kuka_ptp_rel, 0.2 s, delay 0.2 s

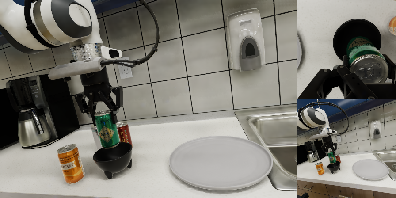R joints -4 -20 11 -153 5 134 -7, 394 46 160, 0 0 -100, -12 99 0, 58. Camera -40 -265 293, 92 35 -17, 32 -93 -19

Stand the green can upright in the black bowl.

PTP_REL {A1 -0.14, A2 1.77, A3 0.12, A4 -0.77, A5 -0.19, A6 2.45, A7 0.05}
GRIP(17.6)
